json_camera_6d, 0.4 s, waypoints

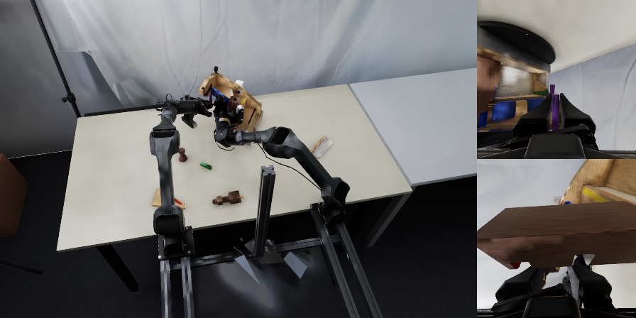R -80 -248 1421, -13 -77 63, -1 63 77, 36. L -134 -247 1517, 65 -21 73, -69 -57 45, 11. Camera 1146, 0 -63 -78
{"right": {"position": [-0.080, -0.248, 1.421], "rotation": [0.992, -0.092, 0.087, -0.009, 0.632, 0.775], "gripper": 0.036}, "left": {"position": [-0.134, -0.247, 1.517], "rotation": [-0.326, 0.795, 0.512, -0.690, -0.570, 0.447], "gripper": 0.011}}

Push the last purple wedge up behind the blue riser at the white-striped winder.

{"right": {"position": [-0.081, -0.248, 1.420], "rotation": [0.992, -0.092, 0.088, -0.010, 0.632, 0.775], "gripper": 0.024}, "left": {"position": [-0.136, -0.259, 1.505], "rotation": [-0.321, 0.791, 0.521, -0.689, -0.573, 0.444], "gripper": 0.000}}
